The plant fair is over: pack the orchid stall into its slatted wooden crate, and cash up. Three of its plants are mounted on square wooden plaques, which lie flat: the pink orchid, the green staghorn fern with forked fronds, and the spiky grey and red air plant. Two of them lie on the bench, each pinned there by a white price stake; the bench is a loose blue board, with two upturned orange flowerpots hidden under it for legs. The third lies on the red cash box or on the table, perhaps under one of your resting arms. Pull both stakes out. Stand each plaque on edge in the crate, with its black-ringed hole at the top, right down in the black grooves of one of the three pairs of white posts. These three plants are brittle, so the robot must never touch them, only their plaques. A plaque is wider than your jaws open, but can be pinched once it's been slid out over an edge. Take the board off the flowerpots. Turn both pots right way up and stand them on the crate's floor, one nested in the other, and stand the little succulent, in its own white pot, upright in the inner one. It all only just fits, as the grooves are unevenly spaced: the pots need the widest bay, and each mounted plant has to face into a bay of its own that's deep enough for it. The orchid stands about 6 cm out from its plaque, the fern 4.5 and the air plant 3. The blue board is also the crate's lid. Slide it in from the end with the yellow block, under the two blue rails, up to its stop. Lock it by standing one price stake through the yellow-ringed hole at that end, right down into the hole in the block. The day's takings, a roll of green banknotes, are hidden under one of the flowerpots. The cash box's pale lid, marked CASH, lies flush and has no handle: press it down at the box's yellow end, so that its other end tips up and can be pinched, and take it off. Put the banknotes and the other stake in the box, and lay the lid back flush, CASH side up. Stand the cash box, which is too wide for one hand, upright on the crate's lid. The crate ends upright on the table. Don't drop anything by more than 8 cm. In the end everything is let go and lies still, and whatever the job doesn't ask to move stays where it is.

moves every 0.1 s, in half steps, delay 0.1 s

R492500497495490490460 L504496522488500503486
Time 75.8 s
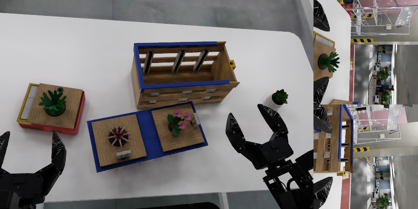C563 R578640329464503593593505536090e617620185 L453647308495510599600497506089e493620170

R484500495490478477460 L509492543478502504486
R480492494488470469460e610500533 L515470563475506508488e408504523
R478490496487466465472e628498554 L514472571469506510494e384506545
R470486494487460461489 L524468576467508511500
R468484493487460463500 L522464580467506509500
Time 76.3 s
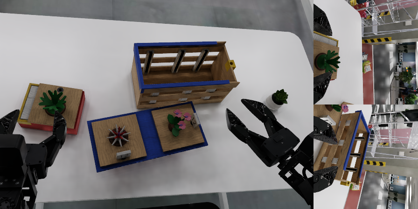C563 R573642327447526581582490557048e633620192 L454648320495536593600503505075e479621177

R472484496489462463500 L522464582467506509500
R472484496489464463500 L517462584467506509500
R472486496487462463500 L516476574468506503500
R470486496487462463500 L513488563468506501500
R472486498489462463500 L510504551464504499500
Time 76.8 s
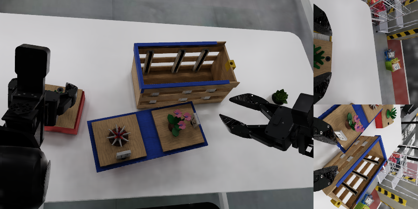C563 R566642324438560551548478585047e650616226 L459646337496569573600509497075e462622219

R470488496489460463500 L504512544462502499500
R476492498487462461500 L494528530454500496500e409386615
R476494498485464461500 L490532529450498496500e430378625
R476494500485464461500 L482530527450498496500e456382621
R478496500487462461500 L482528523456498496500e483394607
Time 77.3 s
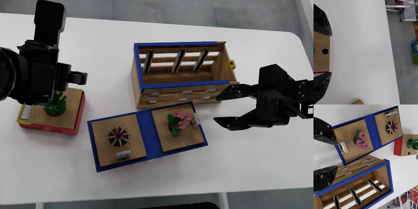C563 R558641321450585519508483598047e652600264 L462653345501589547600503492075e449604245

R480496500487464463500 L492526519468500497500
R482496499487468465500 L499530514474500498500
R484498501490474471500 L499532510482500501500
R486498501492476475500 L497532508488500501500
R490514499493482481500 L498530504494500502500e499476514
